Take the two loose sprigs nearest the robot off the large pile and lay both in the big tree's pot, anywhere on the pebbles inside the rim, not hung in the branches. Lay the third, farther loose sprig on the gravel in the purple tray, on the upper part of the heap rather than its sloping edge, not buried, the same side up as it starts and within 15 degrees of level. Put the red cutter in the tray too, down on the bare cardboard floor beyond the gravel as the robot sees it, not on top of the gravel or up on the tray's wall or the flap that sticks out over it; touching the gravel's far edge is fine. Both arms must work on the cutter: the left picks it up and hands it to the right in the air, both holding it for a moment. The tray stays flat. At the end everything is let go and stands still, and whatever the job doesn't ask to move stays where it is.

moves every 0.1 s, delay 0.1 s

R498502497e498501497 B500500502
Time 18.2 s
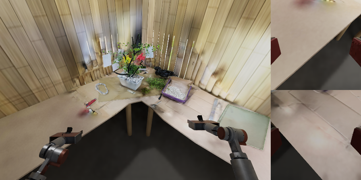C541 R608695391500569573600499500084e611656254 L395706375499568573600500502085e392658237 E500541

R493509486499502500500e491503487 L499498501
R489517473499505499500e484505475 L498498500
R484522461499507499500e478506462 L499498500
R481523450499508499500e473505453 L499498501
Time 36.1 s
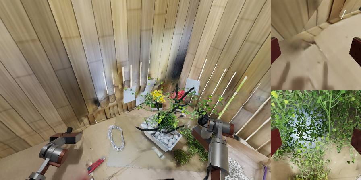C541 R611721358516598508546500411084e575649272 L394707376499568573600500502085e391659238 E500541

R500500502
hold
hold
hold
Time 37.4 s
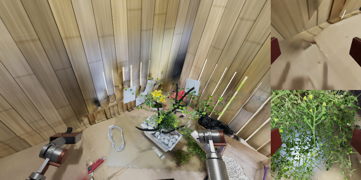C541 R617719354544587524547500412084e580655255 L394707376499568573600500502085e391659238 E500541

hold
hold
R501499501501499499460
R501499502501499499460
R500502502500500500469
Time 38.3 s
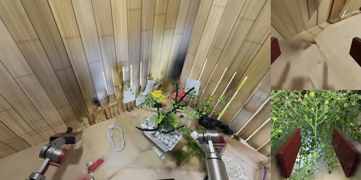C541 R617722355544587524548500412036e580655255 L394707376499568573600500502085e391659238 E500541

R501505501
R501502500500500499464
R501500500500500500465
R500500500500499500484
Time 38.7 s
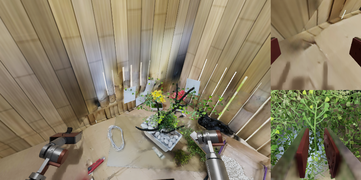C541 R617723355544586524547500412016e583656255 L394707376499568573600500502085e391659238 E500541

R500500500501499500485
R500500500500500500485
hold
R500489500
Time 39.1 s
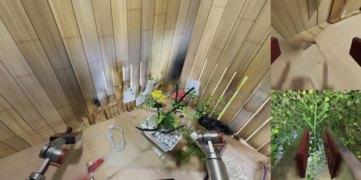C541 R617723355544587524548500412016e583656255 L394707376499568573600500502085e391659238 E500541

R500479500
R484472493504494496490
R468467486507487493490
R462468482506485492490
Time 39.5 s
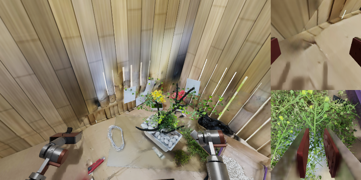C541 R612711353546582533556502417016e581657247 L394707376499568573600500502085e391659238 E500541

R463468483506486492490e501503458
R463467483507486492490e507502460
R464467482507485492490
R463468482506486493490
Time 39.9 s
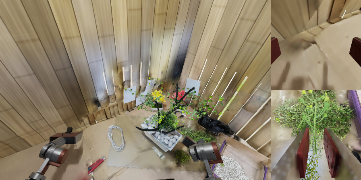C541 R596698346547573549571502430016e580657231 L394707376499568573600500502085e391659238 E500541

R463468482505488493490
R479482490503494496490
R496497498e504501498
R500500500e505501502
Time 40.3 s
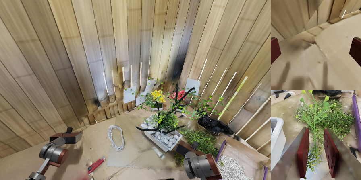C541 R585688341545567560580500440016e579656221 L394707376499568573600500502085e391659238 E500541

hold
hold
R478506503499500502490e494500510
R432515508498500503490e479500530
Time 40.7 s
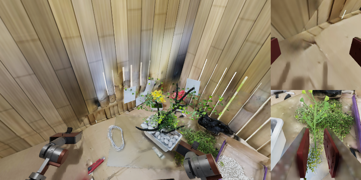C541 R584689341544567560580500440016e579657223 L394707376499568573600500502085e391659238 E500541

R406511511500500500490e469497544
R427500509502499497490e475496537
R470496505e489498517
R495498502
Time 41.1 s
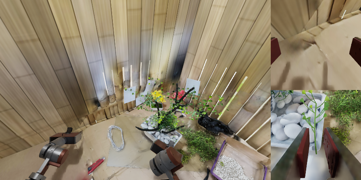C541 R554692344544567560580501440016e570656236 L394707375499568573600500502085e391659238 E500541

hold
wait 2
R499503505
R498505510
R498505512500499501490
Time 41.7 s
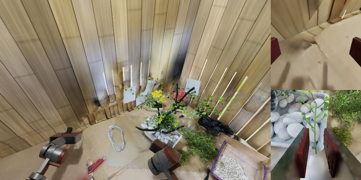C541 R553694346545567560580500440016e571656239 L394707376499568573600500502085e391659238 E500541

R498506513e512503520
R499504509e513503520
R500503509
R498505511
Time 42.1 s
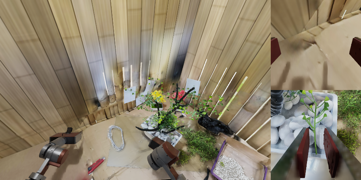C541 R552695350543567560581501441016e573656244 L394707376499568573600500502085e391659238 E500541

R499506512
R499505510e507500517
R498504509e508500518
R499503510
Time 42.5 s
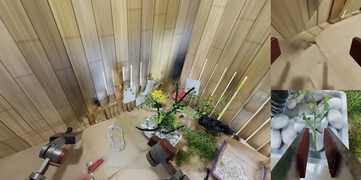C541 R551698354543567560581501441016e574656249 L394707376499568573600500502085e391659238 E500541

R499502506500500500514
R500500502500500500509
hold
hold
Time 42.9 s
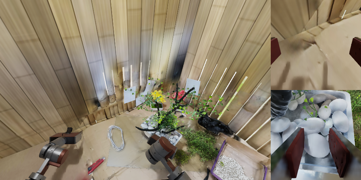C541 R551699356544567560581500441027e574656252 L394707376499568573600500502085e391659238 E500541

hold
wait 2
R498491493
R496482486
R503479477500500500506e510504490
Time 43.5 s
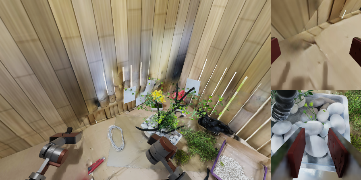C541 R551696355544567560580501441026e575656251 L394707376499568573600500502085e391659238 E500541

R510477471500500500506e517506487
R507487483
R502498496
hold
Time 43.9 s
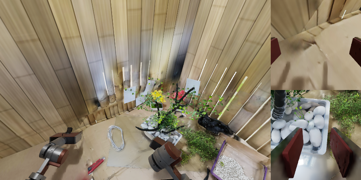C541 R553689346543567560580501441031e579658247 L394707376499568573600500502085e391659238 E500541

hold
R525511498497502502500e517504495
R581526494494507506500e554508484
R621524491495509508500e581507475
R601509492498507505500e568502478
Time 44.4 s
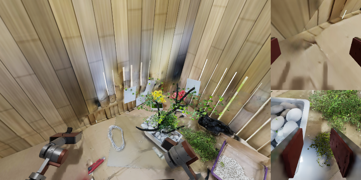C541 R582696345542574552576503435031e592659243 L394707376499568573600500502085e391659238 E500541

R545501496500503501500e530499490
R509500499
hold
hold
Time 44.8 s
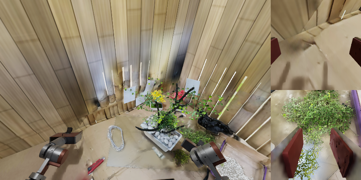C541 R594696344543574551574504433031e605660240 L394707376499568573600500502085e391659238 E500541

hold
R504502504499502501500e498500504
R517505515498507502500e493499515
R533510527497513503500e488498528
R542516532495518506500e483495540
R541521533493521511500e480492549
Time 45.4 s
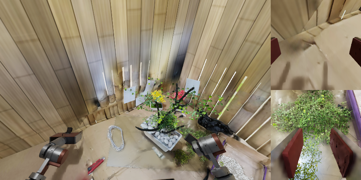C541 R605700351547578541563503422031e602659248 L394707376499568573600500502085e391659238 E500541

R532525529491521515500e478487553
R517528525490519518500e478483555
R499528520491517521500e480480552
R482524517491514522500e482478547
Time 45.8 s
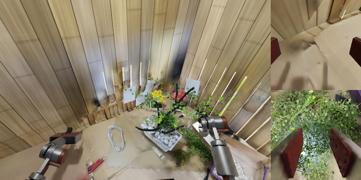C541 R616712362535592516536502407031e593653269 L394707376499568573600500502085e391659238 E500541

R472519513492510520500e485479540
R470512511495507516500e488483528
R479505507498504510500e493490516
R491501503499501504500e497496506
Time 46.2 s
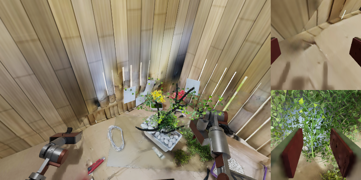C541 R606720367511599503522500402031e587646284 L394707376499568573600500502085e391659238 E500541

hold
hold
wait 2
R495501498
R489501496
